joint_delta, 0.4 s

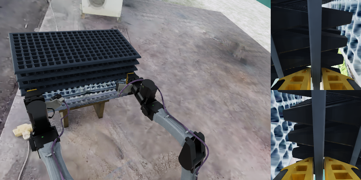R joints 25 113 103 9 9 -89, 564 -14 377, 96 28 -1, 2 0 100, 9. L joints 22 79 66 12 3 90, 432 412 380, 95 32 -1, -2 0 -100, 9. Camera -130 225 978, 67 -29 -68, -19 -96 22

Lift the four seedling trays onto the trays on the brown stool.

R495507431579487492491 L502522450575520498491
